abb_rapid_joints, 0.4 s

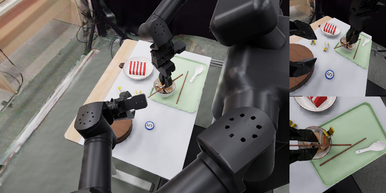R joints -85 -47 112 -111 64 -73 41, 264 -227 85, -7 -12 -99, -87 50 0, 18. L joints -68 54 -91 -112 -7 -7 -41, 359 3 172, 6 -66 -75, -48 64 -60, 58. Camera 128 427 909, 21 -54 -82, -93 -36 0
T_ROB_R: MoveAbsJ [-85.3,-46.6,111.9,-111.0,63.9,-73.3,41.2], vmax, fine, tool0;
T_ROB_R: g_MoveTo 18.1;
T_ROB_L: MoveAbsJ [-68.4,53.7,-90.9,-111.7,-7.2,-7.3,-41.4], vmax, fine, tool0;
T_ROB_L: g_MoveTo 58.4;

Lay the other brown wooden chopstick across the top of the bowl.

T_ROB_R: MoveAbsJ [-92.0,-48.6,112.0,-114.3,54.1,-76.1,46.2], vmax, fine, tool0;
T_ROB_R: g_MoveTo 18.6;
T_ROB_L: g_MoveTo 58.5;
